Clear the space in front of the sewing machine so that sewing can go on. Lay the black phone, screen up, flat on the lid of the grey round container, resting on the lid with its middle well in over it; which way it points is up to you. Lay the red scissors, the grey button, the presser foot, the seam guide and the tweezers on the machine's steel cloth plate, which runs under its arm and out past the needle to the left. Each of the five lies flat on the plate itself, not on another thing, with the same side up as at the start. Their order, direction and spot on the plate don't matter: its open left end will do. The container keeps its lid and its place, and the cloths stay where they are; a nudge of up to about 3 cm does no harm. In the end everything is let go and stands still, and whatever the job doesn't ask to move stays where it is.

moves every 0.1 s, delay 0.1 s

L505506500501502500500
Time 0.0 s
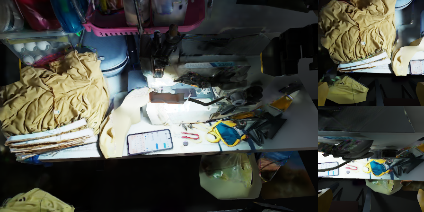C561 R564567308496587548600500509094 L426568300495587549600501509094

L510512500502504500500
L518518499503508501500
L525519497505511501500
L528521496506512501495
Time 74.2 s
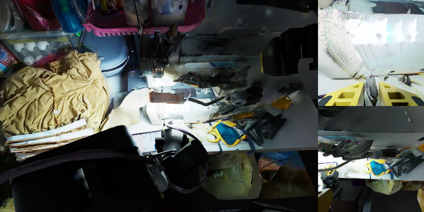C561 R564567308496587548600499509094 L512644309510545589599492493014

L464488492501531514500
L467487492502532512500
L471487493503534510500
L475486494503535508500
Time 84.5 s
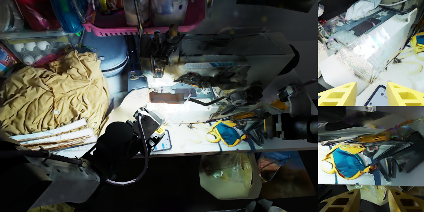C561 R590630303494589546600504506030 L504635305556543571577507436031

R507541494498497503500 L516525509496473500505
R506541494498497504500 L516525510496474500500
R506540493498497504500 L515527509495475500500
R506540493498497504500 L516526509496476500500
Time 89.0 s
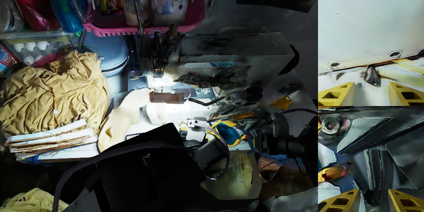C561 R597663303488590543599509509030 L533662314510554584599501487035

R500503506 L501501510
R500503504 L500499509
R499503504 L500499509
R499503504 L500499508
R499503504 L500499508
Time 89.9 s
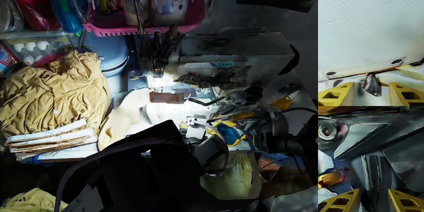C561 R598663305488589544599509509030 L533663316511554584599500487035

R499503498
R499503498
R499503498
R499503498
R499503498
R499503498
R499503498499500500495 L499500501501500499495
R499503498499500500495 L499500501501500499495
R498503498499500500494 L498501499500500501494
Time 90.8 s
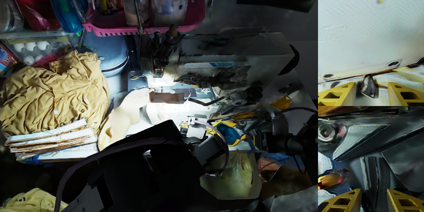C561 R598664305489589544599508508026 L534662316512553584599498487032

R497502497499500501494 L497503499499500502494
R496502497498499501494 L497502499499500501494
R495502497499499502494 L497502499500500501494
R495502498499499501494 L498502499500500501494
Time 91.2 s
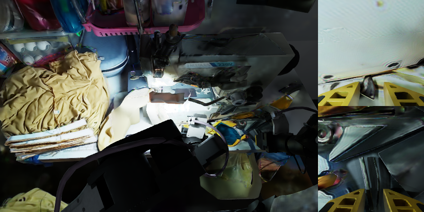C561 R599664305490589544599507508018 L534662317512553584599499487023

R495502497499499502494 L498502499500500501494
R495502497499499502495 L498502499500500501494
R495501497499499501495 L498501499500500501494
R495501497499499501495 L498501499500500500494
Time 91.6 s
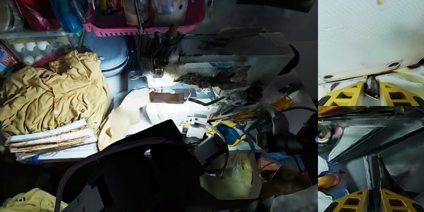C561 R599664305490589544599507508012 L534662317512553584599499487016

R496501497499500501495 L498501499500500500495
R496501497499500501507 L498501499500500500495
R497498497 L498501494500500500507
R497495497 L497500490
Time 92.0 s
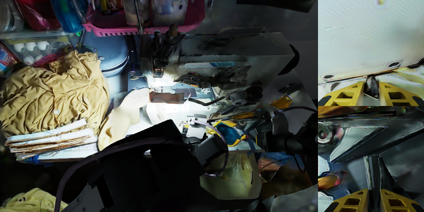C561 R599664305490589544599507508012 L534662317512552584599499487015

R497491497 L497495488
R500488499 L497489487
R504481501 L499482488
R508473504503501497500 L503475489
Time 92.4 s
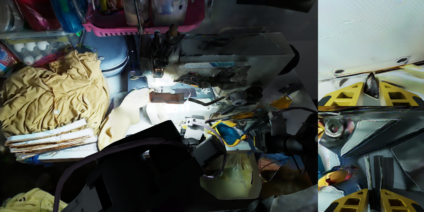C561 R595664303485590540599512509011 L531662315510553584599501488015

R512474508505501495500 L507475492500501497500
R517477513507501493500 L511475495501500495500
R517481513507501493500 L513476497502500493500
R517482512507501493500 L514477498502500493500
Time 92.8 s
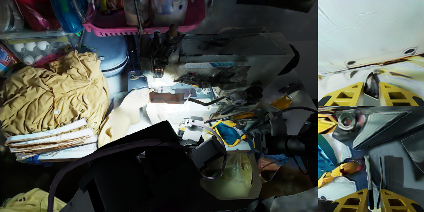C561 R593662301483591537598515509011 L529662313507555583599506488015

R517482512507501493500 L514477498503501493500
R517482512507501493500 L514477498503501493500
R515485511506501494500 L512480499502501494500
R511491508504501496500 L508487500501500496500
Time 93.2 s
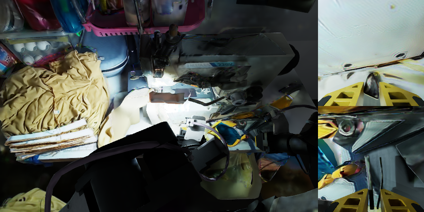C561 R595658303486590541599511509011 L532657313510554584599501487015

R508495505502501497500 L503496500
R506497504
R505497503
R504498501
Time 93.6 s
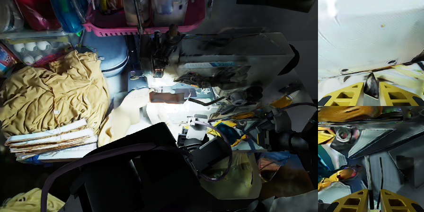C561 R596658304487590542599509509011 L532656313511553584599499487015

R502499500
hold
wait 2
L496496499501502500500
L490492497502504500500
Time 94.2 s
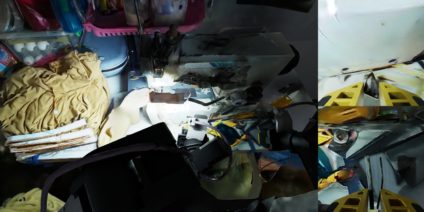C561 R597657304488590543599509509011 L532656313511553584599500487015

L478486494503508500500
L469482491503512502500
L463481491503514504500
L458483493502515505500
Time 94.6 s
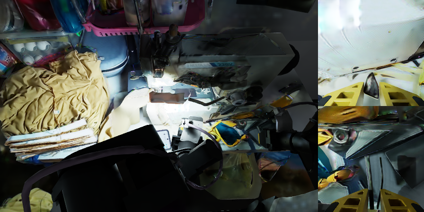C561 R597657304488590543599509509011 L526649309522548585597495478015

L459486494502516506500
R496498499500501500500 L460487493502517506500
R491495498501503500500 L461487493503519506500
R487494497501504500500 L461487492503519505500
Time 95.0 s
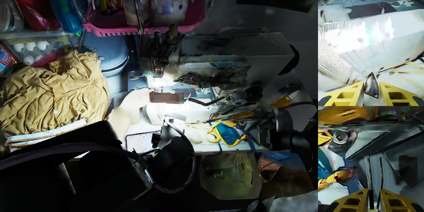C561 R598656305490589544599508508011 L514642308531544584594496467015

R477495492499506502500 L462488494503520505500
R467496489498507503500 L464488494503522505500
R465495488499509502500 L466487495503522504500
R464495488499511502500 L470485497504523503500
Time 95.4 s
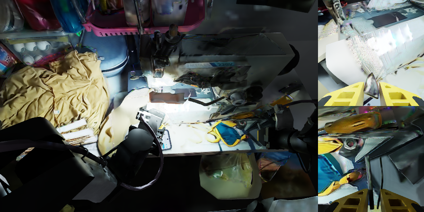C561 R592650305495588548600505501011 L498635310542542581589499454015

R463496486498513502500 L473484500504524502500
R463497485498514503500 L474484500503525502500
R475502487497512502500 L486491494502522502500
R476505487497513502500 L492489500502522501500
